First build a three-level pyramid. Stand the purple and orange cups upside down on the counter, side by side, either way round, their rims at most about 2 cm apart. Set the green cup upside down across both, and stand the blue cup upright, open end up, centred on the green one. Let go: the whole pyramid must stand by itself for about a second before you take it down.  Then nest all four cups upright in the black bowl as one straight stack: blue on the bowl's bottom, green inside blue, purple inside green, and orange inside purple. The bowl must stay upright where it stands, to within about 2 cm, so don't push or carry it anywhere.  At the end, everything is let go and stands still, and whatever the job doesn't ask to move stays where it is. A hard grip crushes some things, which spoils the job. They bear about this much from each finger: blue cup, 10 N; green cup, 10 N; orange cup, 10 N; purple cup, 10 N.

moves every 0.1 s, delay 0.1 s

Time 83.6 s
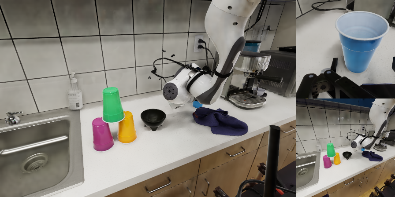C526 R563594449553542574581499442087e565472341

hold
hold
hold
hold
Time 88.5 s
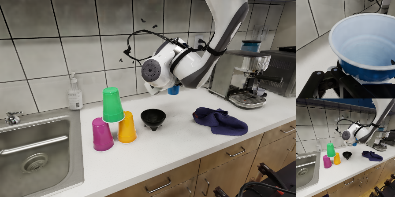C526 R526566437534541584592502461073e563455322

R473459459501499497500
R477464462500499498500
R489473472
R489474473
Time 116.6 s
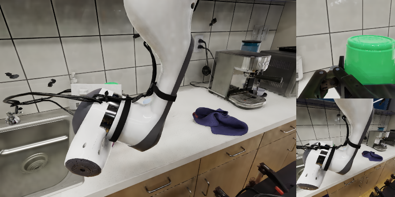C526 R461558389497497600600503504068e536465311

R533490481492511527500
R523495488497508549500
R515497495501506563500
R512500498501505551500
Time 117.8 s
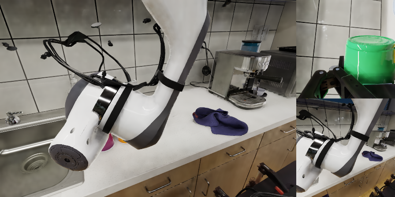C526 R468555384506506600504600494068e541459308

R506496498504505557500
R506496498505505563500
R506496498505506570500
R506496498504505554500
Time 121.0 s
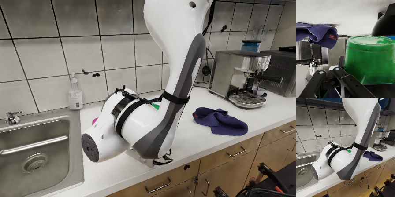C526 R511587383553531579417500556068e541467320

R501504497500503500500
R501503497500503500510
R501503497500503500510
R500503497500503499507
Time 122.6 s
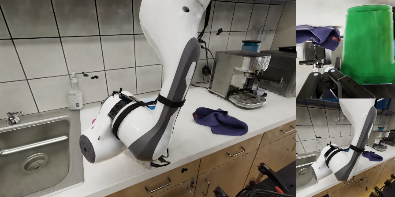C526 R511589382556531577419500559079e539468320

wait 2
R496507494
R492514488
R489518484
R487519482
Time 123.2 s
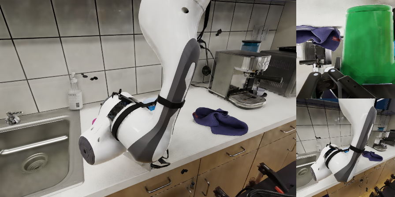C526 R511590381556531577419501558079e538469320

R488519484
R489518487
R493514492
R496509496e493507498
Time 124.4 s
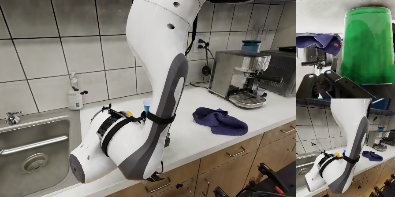C526 R507596375556530577419500559087e533474320

hold
R499498500
R499497500
R500497500
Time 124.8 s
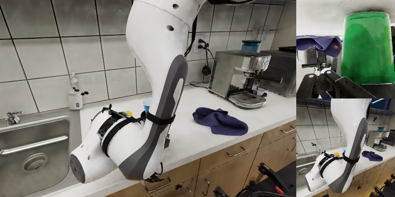C526 R507597375556531577419500559087e532475320

R500497500
R500497500
R493496490
R486495480
R478491469499500501500
R474486462498500501500
R478484467
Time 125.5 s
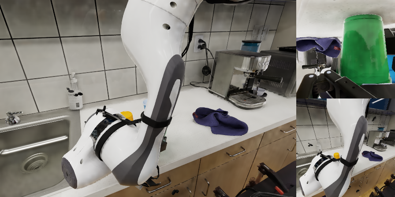C526 R503597370555533577419499558087e531474318

R485483476493501504500e508481485
R492485484487502508500e520471490
R495486489482502511500
R498484491479501513500
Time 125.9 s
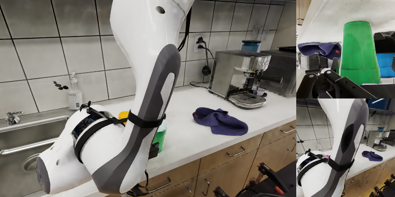C526 R496595362553542573420498559087e532471314

R501481490478500514500
R503478488478498515500
R512469492480496516500
R519461495482494517500
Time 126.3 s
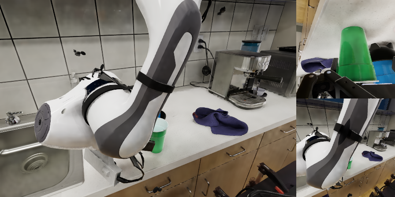C526 R492592359545565561421497561087e543460312

R533455505484492517460
R543453513485491518460
R545459517484492516460
R543467517483494514466
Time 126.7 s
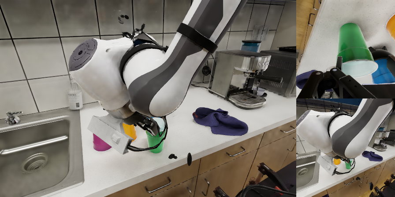C526 R495582361526584548419492558070e560447303

R532477514482496511475
R521486511482496509484
R513494506485497506493
R508500504485497505500
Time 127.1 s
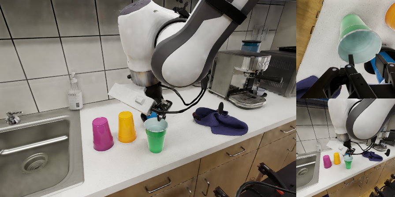C526 R501574367512594531420490559040e570442293

R505504502484497504500
R503504503484497504500
R501506504482497505500
R500510503479497505500
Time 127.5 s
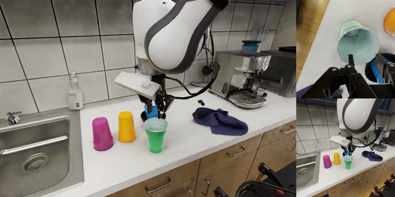C526 R501573368504598518420492560040e572442293

R501512501481497503500
R503512499486497500500
R503511497490497498500
R503509493493497496500
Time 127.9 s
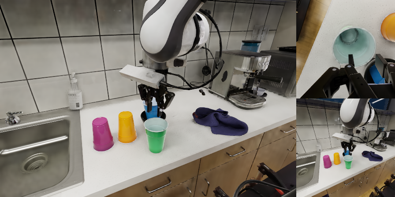C526 R501573371497600506420494560040e571442297

R504507492494497496500
R505506492494497496500
R504506493495498497500
R502504495497499498500
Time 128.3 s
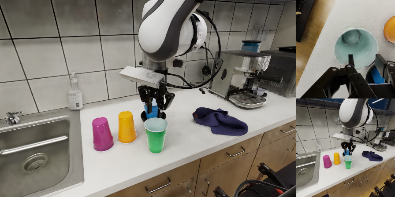C526 R501575370498600502419497559040e571443298

R501503498
hold
hold
hold
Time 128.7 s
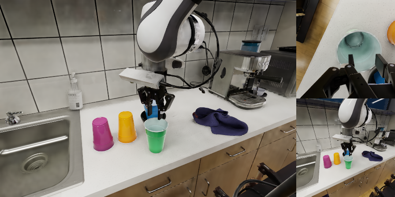C526 R501576369500600500419500558040e571443300

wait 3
R503513499
R505527498
R505540499
R503549501
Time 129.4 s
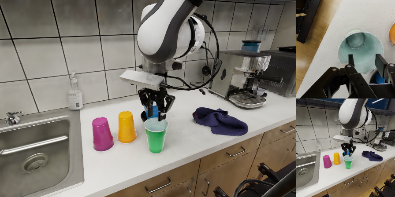C526 R502578368500600499418501558040e570444302

R501542502
R500532502
R499523503502502501510
R498517503503502501510
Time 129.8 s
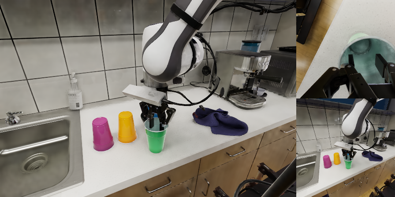C526 R503589367501600497418502557042e568447309

R498516504503502501507
R497516504503502501500
R497513503503502501500
R497511502503502501500
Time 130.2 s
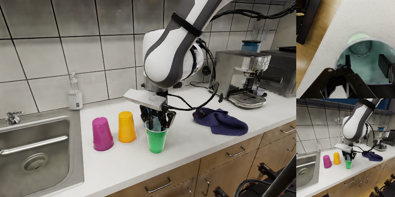C526 R503593368501600497418502557050e567448312

R497508502503502501500
R498508502503502501500
R498486504504502501500
R497464506506502501500
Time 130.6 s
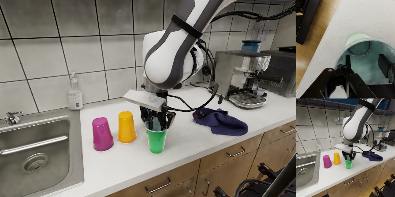C526 R503593368501600498418502557050e568448312

R498443511509501501500
R501426515512501500500
R505418517510501499500
R508417518508501498500
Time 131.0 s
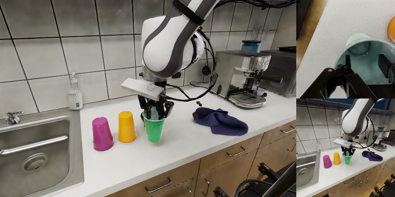C526 R501581374499600506419496558050e569445305

R509423525505500499500
R509430532502500500500
R508451539500500502500
R506469543498499504500
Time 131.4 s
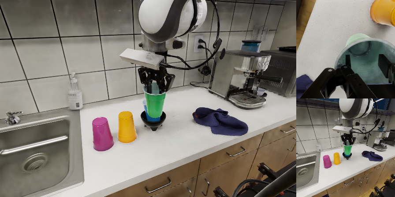C526 R502559382500599513419492559050e573442295

R503484542497499505500
R500494531497499504500
R496501526497499502500
R494505521497498501500
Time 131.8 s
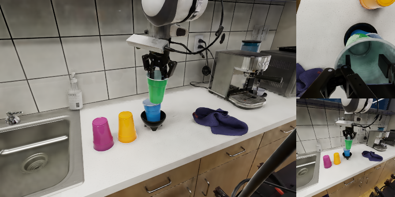C526 R504553395496599514420489559050e573442298

R493505519497498501500
R495505519
R498504517
R499503515
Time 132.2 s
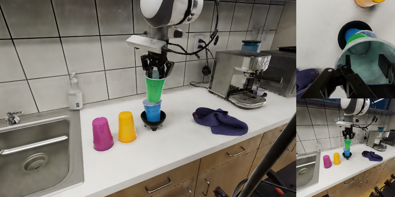C526 R502554400494599512420488559050e572444304

R500502513
R500502512
R501502512
R501502511
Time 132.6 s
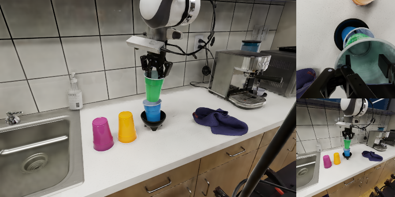C526 R501555403494599512420488559050e572446307

R502501508
R502501505
R503500503
R503499502
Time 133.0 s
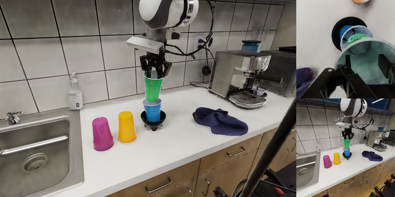C526 R500556405493599511420488559050e571446309

R504499502
R504499502
R503500501
hold
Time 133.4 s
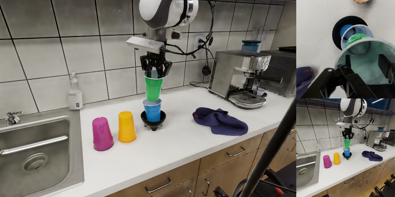C526 R501556405494599511419489558050e571446309

hold
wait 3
R496507502
R493514503498500501500
R493521504
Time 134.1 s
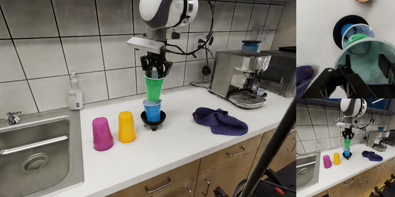C526 R501556406495599511419490558050e571447310

R493526504
R493523506496500499500
R492518508494501498500
R492514510492501497500
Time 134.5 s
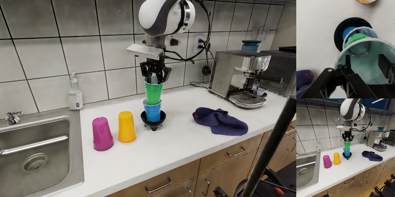C526 R501563406496600506419493558050e570449315

R492512509492501497500
R494520506494501498500
R496529503497500499500
R498536500
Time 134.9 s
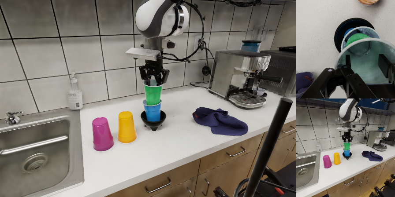C526 R500567408499600499419500558050e568453322

R499538499
R496533501
R495529501
R495525501502502501500
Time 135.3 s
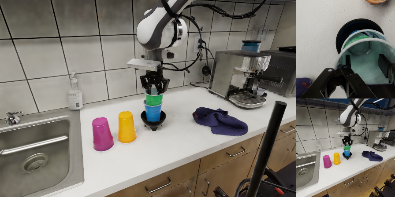C526 R501578408501600496418503557050e567457326

R495523500503502501500
R495520501503502501500
R495517501503503502500
R495515500503503502500
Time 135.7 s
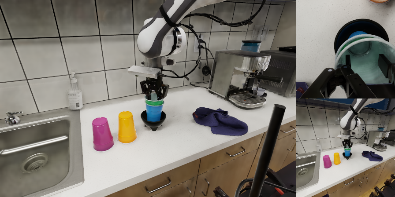C526 R501584408501600496417503556050e566460329

R495514500503503501500
R496510499503503501500
R495507499503503501500
R496505499503503501500
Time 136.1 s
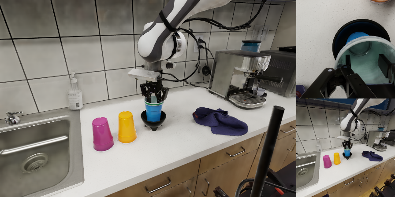C526 R501587408500600496417503556050e566461331

R497505499503503501500
R497505499503503501491
R497505499503503501491
R497504498502502501493
R498502498
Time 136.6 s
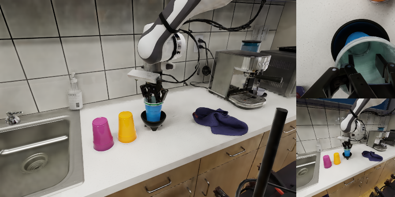C526 R501588408500600497418501558040e565461331

R499502497
R500502496
R501501496
R501501496
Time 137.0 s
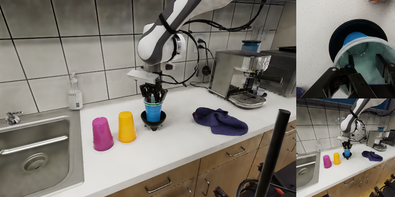C526 R500588409499600499419500558041e565461331

R501501496
R501501496
R501487497
R501472497
